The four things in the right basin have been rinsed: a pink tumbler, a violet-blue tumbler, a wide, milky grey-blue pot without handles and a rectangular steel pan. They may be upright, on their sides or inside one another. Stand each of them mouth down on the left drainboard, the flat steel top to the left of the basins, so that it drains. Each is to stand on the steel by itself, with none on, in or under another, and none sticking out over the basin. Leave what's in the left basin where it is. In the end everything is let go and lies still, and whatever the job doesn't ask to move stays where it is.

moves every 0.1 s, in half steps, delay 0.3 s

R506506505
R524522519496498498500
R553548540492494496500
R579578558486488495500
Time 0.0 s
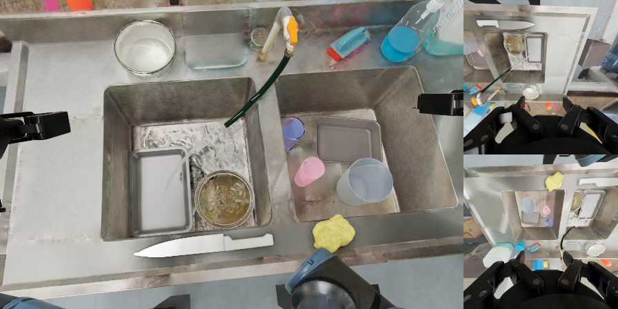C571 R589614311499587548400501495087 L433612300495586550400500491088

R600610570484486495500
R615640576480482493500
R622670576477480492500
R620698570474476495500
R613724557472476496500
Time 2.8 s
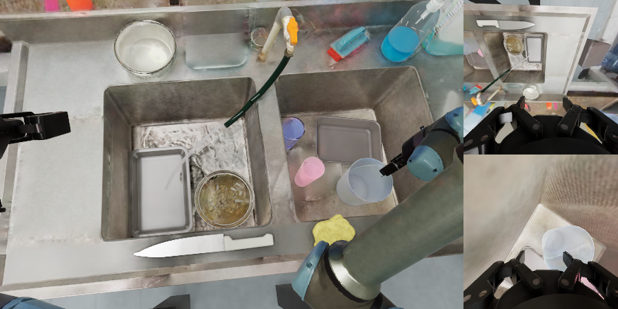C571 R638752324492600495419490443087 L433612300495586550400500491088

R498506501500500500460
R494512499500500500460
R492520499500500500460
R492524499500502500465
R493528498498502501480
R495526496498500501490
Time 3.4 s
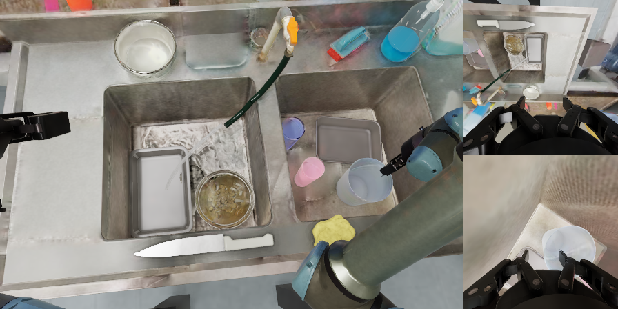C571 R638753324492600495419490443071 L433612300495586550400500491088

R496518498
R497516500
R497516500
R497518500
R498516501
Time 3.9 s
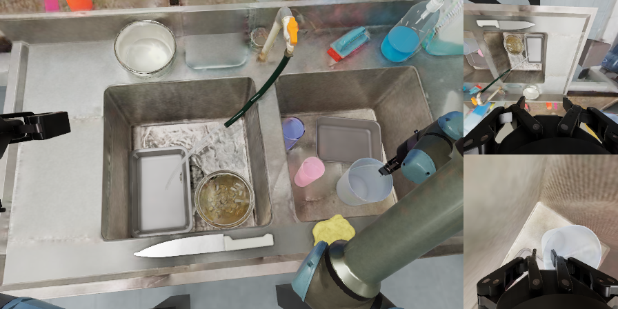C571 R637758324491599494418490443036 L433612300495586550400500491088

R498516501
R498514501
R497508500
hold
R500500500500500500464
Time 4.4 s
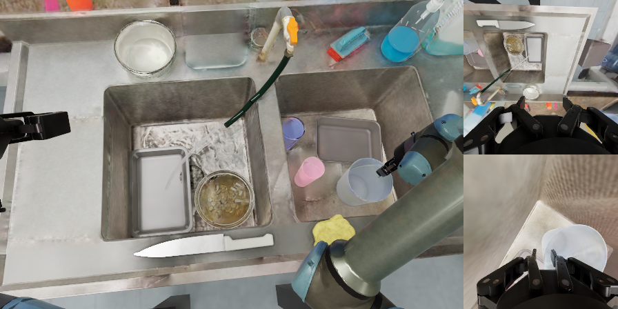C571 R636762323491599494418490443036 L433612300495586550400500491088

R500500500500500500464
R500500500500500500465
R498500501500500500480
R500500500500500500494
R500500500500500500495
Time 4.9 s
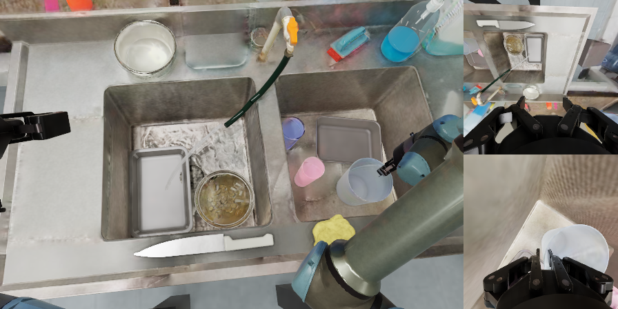C571 R636762323491599494418490443013 L433612300495586550400500491088

R500494500500500500495
R500488500
R500478500
R500474500
R500476500
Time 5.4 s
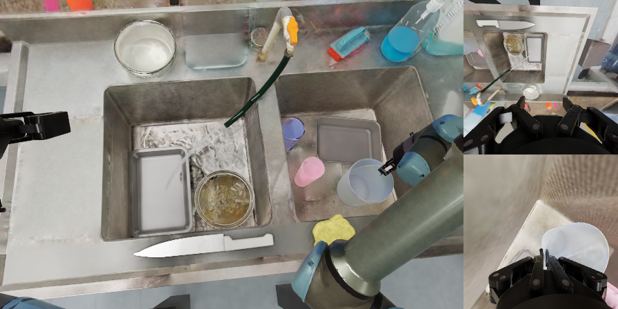C571 R636762323491599494419490443006 L433612300495586550400500491088

R500480500
R499488498
R499492498
hold
hold
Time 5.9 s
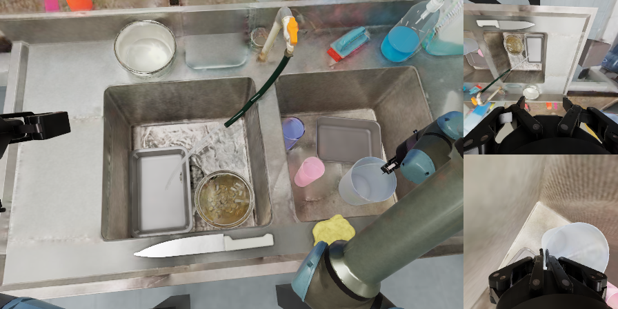C571 R636758324491599494419490443006 L433612300495586550400500491088

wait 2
R496488505
R488460517
R472416536503502500495
R455372549504502502495
R434338552505504504495
R415316544504502505495
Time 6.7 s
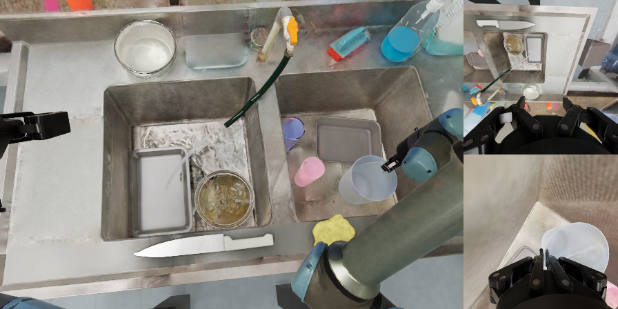C571 R635755324491599494419489443005 L433612300495586550400500491088

R398306531504502505495
R388306514504502505495
R388318497504502505495
R396342485504502505495
R416378481
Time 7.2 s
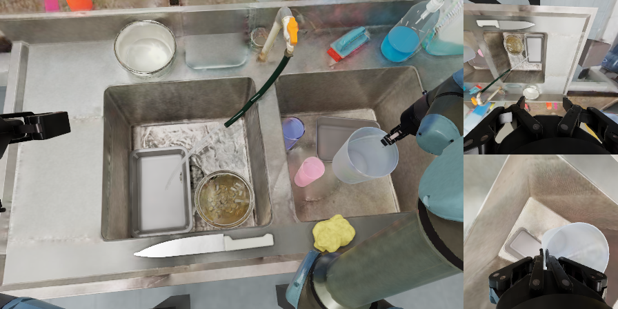C571 R617716333488599496418488444005 L433612300495586550400500491088

R446424485501502502495
R475466494
R494490499
hold
hold
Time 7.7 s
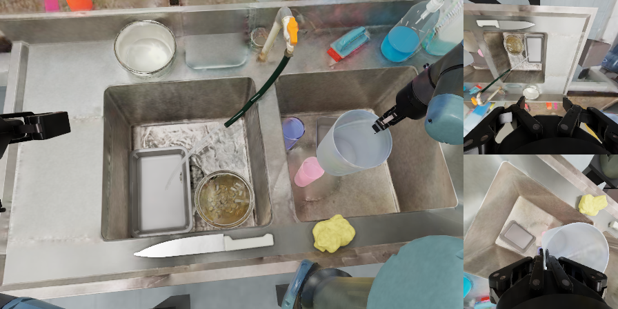C571 R599687330485599498417487445005 L433612300495586550400500491088

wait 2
R471498512500498507495
R396494528500490520495
R288486544496482538495
R193474538489476551495
R277480520490484537495
R255470494484482539495
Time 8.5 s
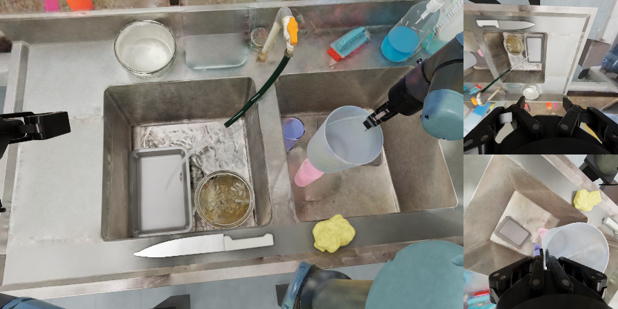C571 R587686333478598498420481443005 L433612300495586550400500491088

R229456466480480543495
R258460467480482537495
R293460451478486531495
R322464444478488524495
R316460438476488525495
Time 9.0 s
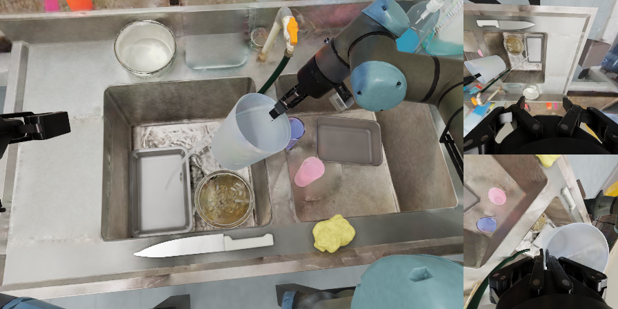C571 R526678334448583481442449436005 L433612300495586550400500491088

R417482470488496511495
R480496493
hold
hold
hold
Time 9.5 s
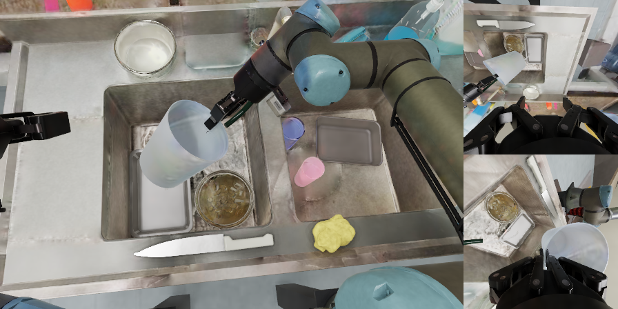C571 R494671324437571467456433440005 L433612300495586550400500491088

L516508508498508501500
L558534531499526506500
L623570553498554511500
L684604562499580516500
L726624547500596520500
L746638520501604522500
L740638487504602522500
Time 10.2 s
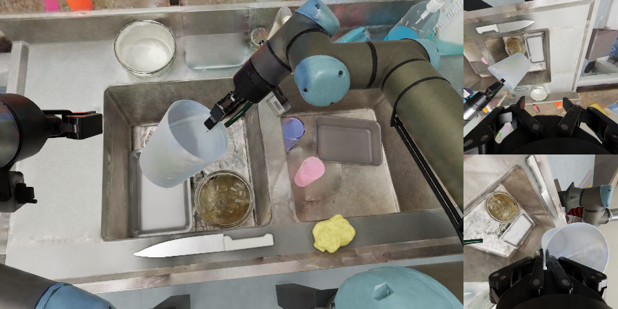C571 R494671324437571467456433440005 L446619306502586550401496512088

L713626460504594519500
L667600449505576514500
L604566459503550508500
L547530479501522504500
L511510494
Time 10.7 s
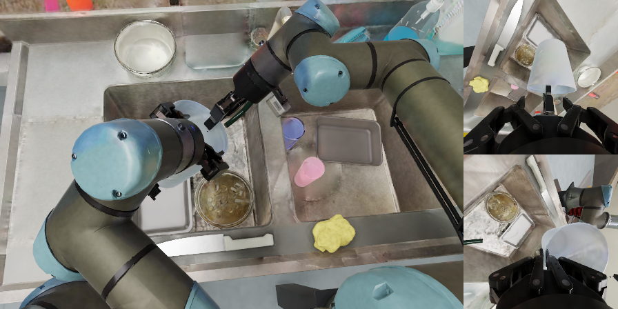C571 R494671324437571467456433440005 L497648307524587542438481576088

hold
hold
hold
L496506501500500500460
L491512504500500500460
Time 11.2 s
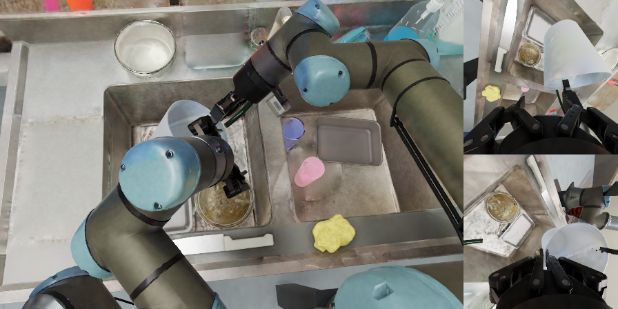C571 R494671324437571467456433440005 L506654303528588538451479585088

L485520504500500500460
L483522500498498501464
L482524496498498501479
L481522494500500500489
L484520495
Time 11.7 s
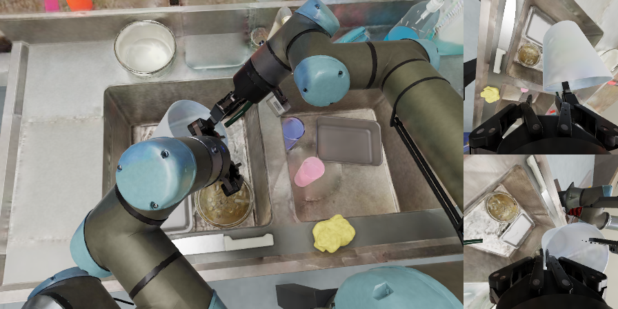C571 R494671324437571467456433440005 L505656303528588538451479585053

L484516495
L490510497
L494504499
L500500500500500500464
L500500500500500500464
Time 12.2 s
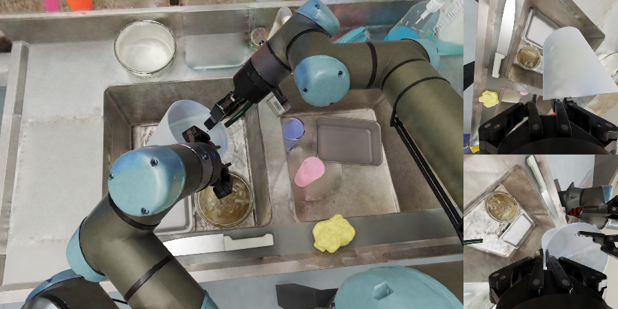C571 R494671324437571467456433440005 L501660302528588538451479584036

L500500500500500500464
L500500500500500500479
L500500500500500500493
L500500500500500500493
R501500502500500500531 L500500500500500500493
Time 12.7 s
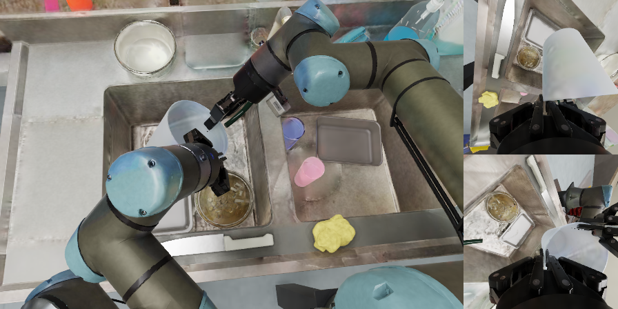C571 R494671324437571467456433440006 L501661302528588538451479584007

R501500502500500500531
R500500500500500500531
R500500500502500499519
R504492502502500499507 L500496500
R507486502 L500492500
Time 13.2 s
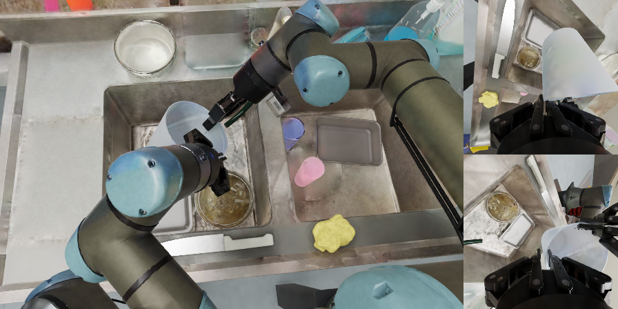C571 R494671324437570467456433440023 L501661302528588538451479584006

R508476504 L500488500
R509474506 L500484500
R510472507 L500484500
R512472506 L501484502
R510472507 L501484502
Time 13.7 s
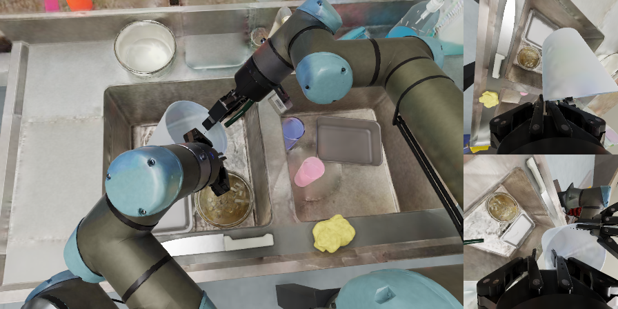C571 R495670325438571467456433440037 L501660302528588538451479585006

R509472506 L501484502
R509472506 L500484500
R511474504 L500484500
R508480504 L500488500
R506484505 L500488500
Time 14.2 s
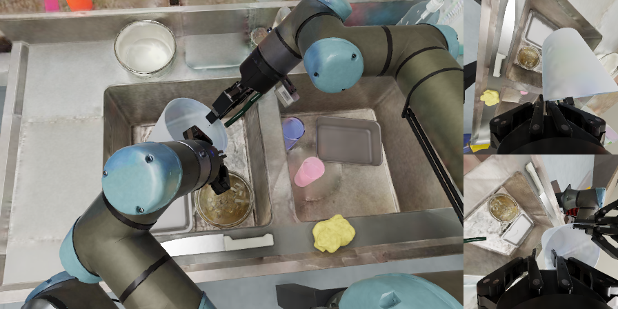C571 R497664326438571467456433440037 L501657302528588538451479585006

R506482505 L501490502
R508480504 L501488502
R507482502 L501490502
R505484504 L500490500
R505486504 L500490500
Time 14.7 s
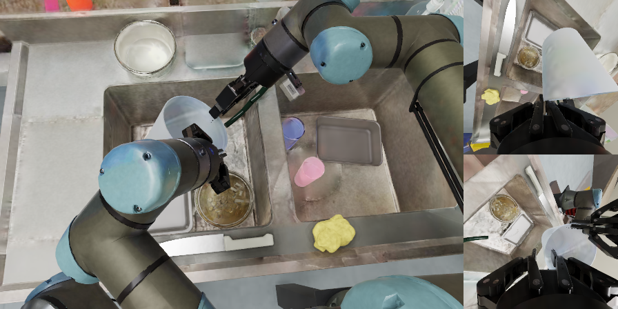C571 R499659327438571467456433440037 L501654302528588538451479585006

R505486504 L500490500
R504490502 L500492500
R502490503 L500494500
R504490502 L500494500
R504488502 L501494502
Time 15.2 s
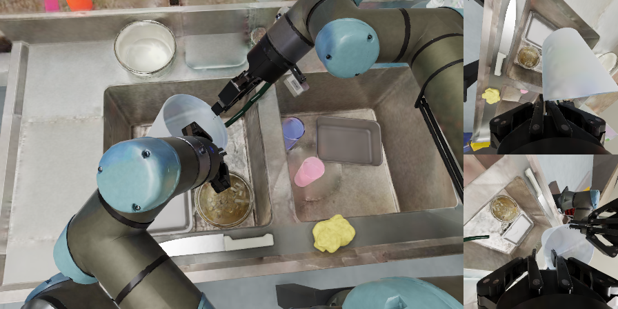C571 R500657327438571467456433440037 L501653302528588538451479585006

R504490502 L501492502
R501490502 L501494502
R501492502 L500494500
R503492500 L500494500
R504492502 L500494500
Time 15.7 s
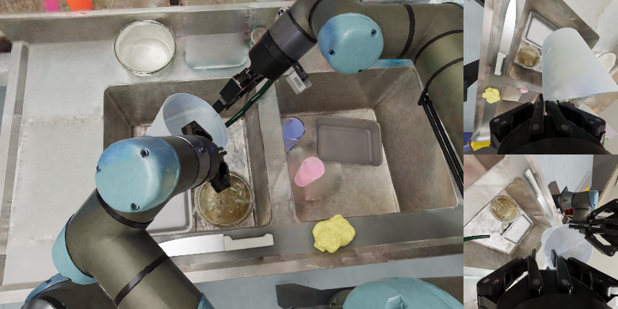C571 R501655328438571467456433440037 L501652302528588538451479585006

R505488504 L501492502
R506482505 L500490500
R505486504 L500490500
R503492500 L500494500
hold
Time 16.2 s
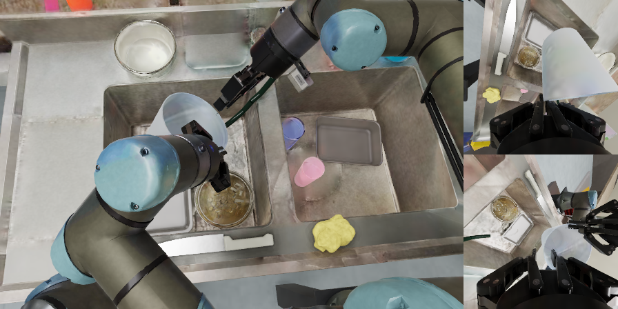C571 R502654328438571467456433440037 L501651302528588538451479585006

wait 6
L490514503496496505494
L463554510486488518494
L421608515473478538494
L373656511458468554494
L328678492446462568494
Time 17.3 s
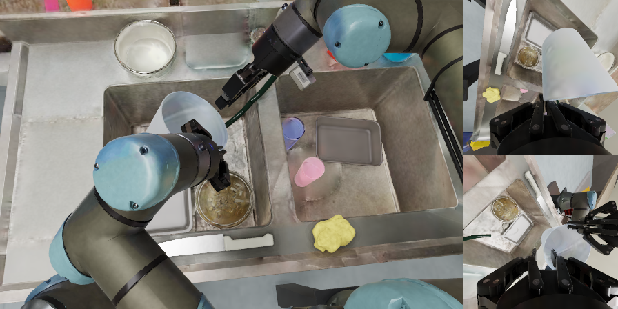C571 R502652328438571467456434440037 L501650302528588538451479584006

L295680464437458575494
L277660433430460580494
L273630405427464580494
L287592387425470574494
L315558384429476566494
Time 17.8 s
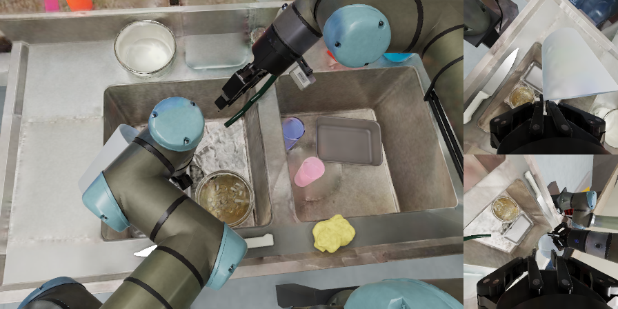C571 R502652328438571467456434440037 L466686300475597502438483576006

L351530395437480553494
L390512417450486540494
L432504446467492522494
L471500474486496511494
L492500493
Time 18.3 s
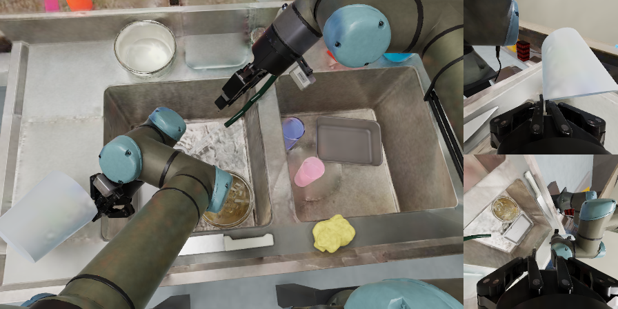C571 R502652328438571467456434440037 L424703277437558448430488571006

hold
hold
hold
L486508478484502505494
L459520436446504515494
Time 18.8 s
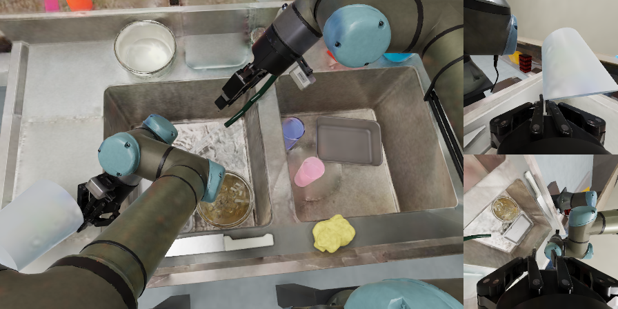C571 R502652328438571467456434440037 L418703272435548441429490570006

L435524401414506525494
L441514409418504524494
L468504451454502512494
L491500484487500502494
hold
hold
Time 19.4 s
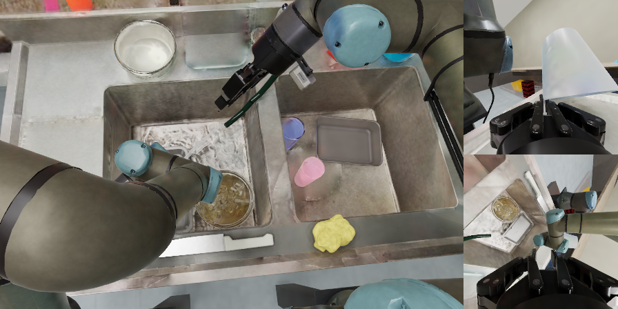C571 R502652328438571467456434440037 L409706259429514430431510572006

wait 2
L500506500
L500512500
L500518500499500498494
L500518500
L500516500
L500512500
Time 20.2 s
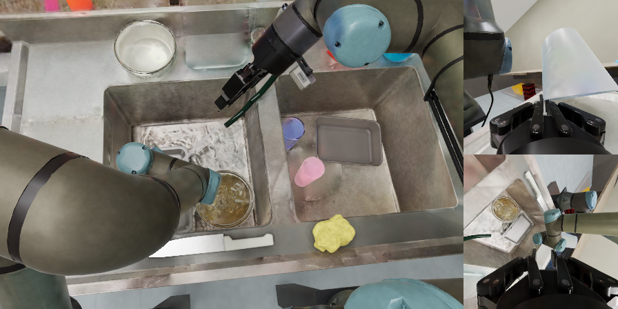C571 R502652328438571467456434440036 L408707257429509430431514571006

L500506500
hold
L500502500500500500514
L500500500500500500514
L500500500500500500514
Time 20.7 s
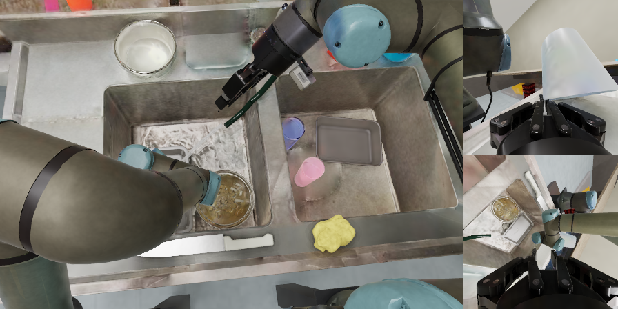C571 R502652328438571467456434440036 L408710257429509430431515571006

L500500500497500500505
hold
hold
L505502504503500498500
L509504508505500496500
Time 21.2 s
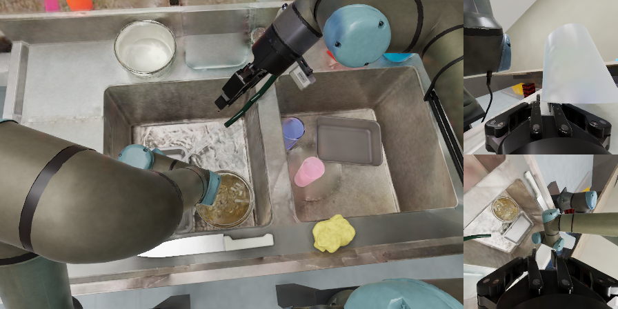C571 R502652328438571467456434440036 L408710257429509430431515571020

L514508515508500494500
L515510516507500492500
L518510517508500491500
L518510517508500491500
L518508517508500491500
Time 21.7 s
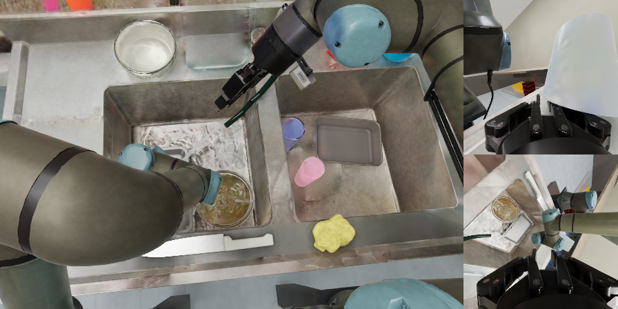C571 R502652328438571467456434440036 L409711259430512430431515571020

L516508518507500492500
L518508517507502492500
L518508517507502492500
L518506517507500492500
L515504516507500492500
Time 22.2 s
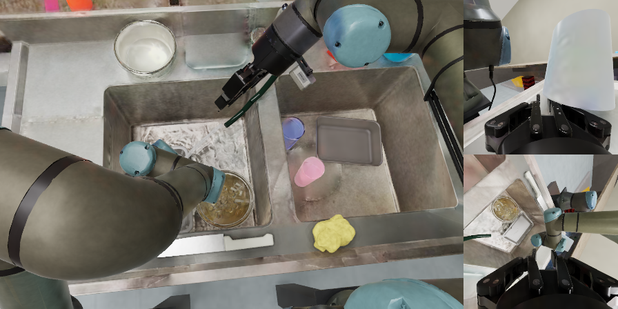C571 R502652328438571467456434440036 L413713262431520431432515572020

L515504516508500494500
L515504516507500492500
L515506514507500492500
L518506517507500492500
L518504517508500494500
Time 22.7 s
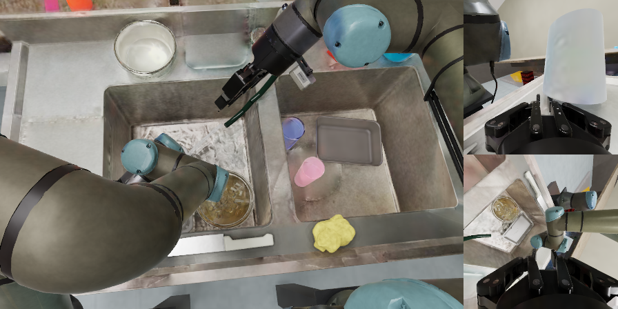C571 R502652328438571467456434440036 L416714266432528432433514573020

L518502517505500494500
L519500518504502495500
L519500518504502495500
L514500515
L512498513503500498540
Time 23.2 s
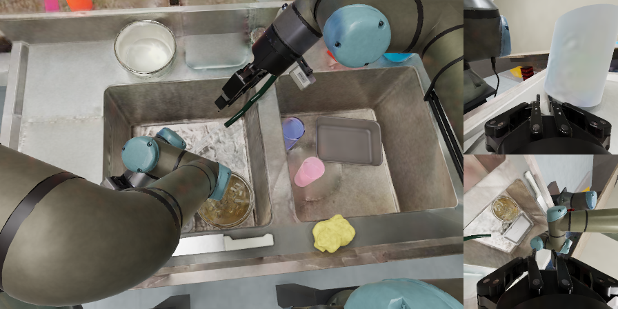C571 R502652328438571467456434440036 L420715269434535434434514574020

L511494512502500499540
L511494512502500499540
L510488510500500500540
L511482512500500500540
L513476510500500500532
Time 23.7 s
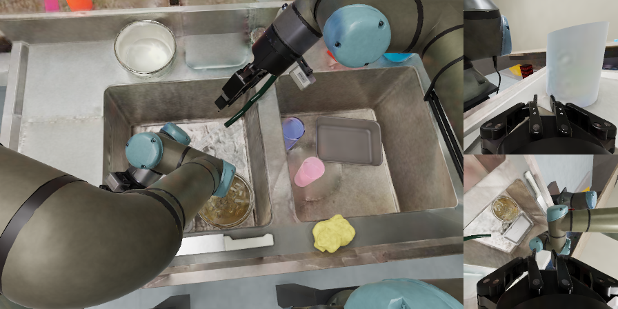C571 R502652328438571467456434440036 L423715272434537435434514574038

L511476512502500499520
L510478510500500500508
L510480510
L508488507
L505494504
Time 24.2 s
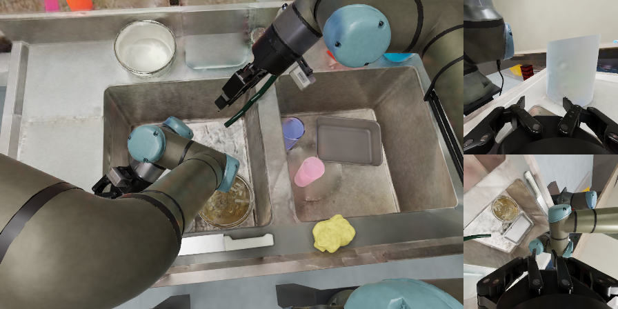C571 R502652328438571467456434440036 L425711274434537434434514574088

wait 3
R512514506502500499500
R545550523507500490500
R593600543514500479500
R638640556520500467500
R666658558524502462500
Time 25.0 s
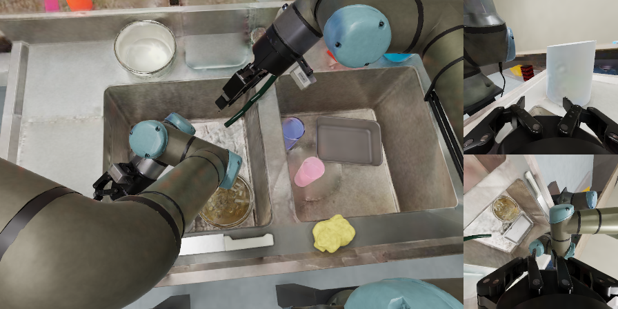C571 R503653329438572468455434439036 L426709275434537434434514574088

R677656552524504459500
R670640540520504460500
R643608527515504466500
R595570513510504477500
R544532505504502489500
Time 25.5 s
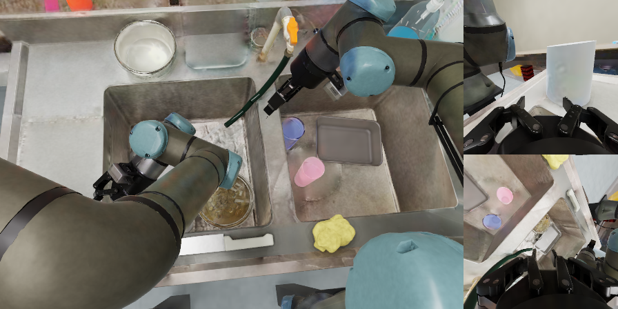C571 R532680340456588481442456432036 L426709275434537434434514574088

R510510500
hold
hold
hold
R506516511
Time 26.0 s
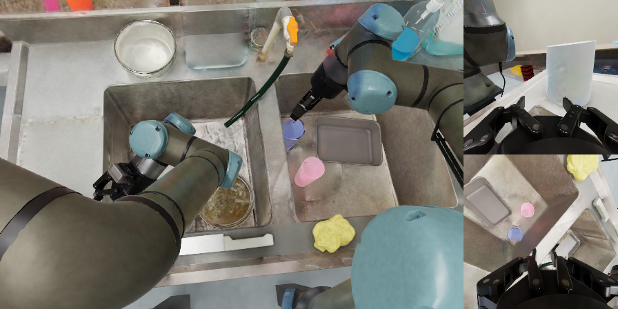C571 R552695343471595488434471430036 L426709275434537434434514574088

R522554536502498493500
R542612569505494486500
R559664591507492480500
R564700595506492478500
R564714582506492475500
R558706564506492478500
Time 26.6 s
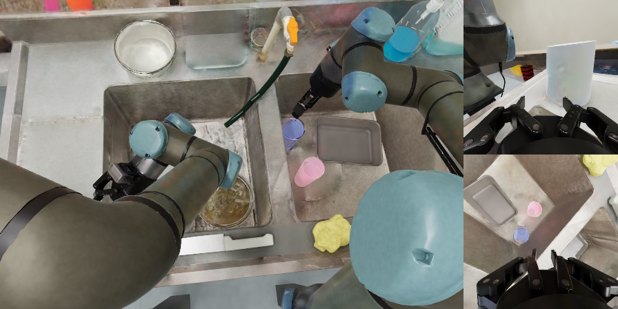C571 R556708351476597489434476429036 L426709275434537434434514574088

R546674541506494481500
R530616523503496488500
R513554508501498494500
R504512502
hold
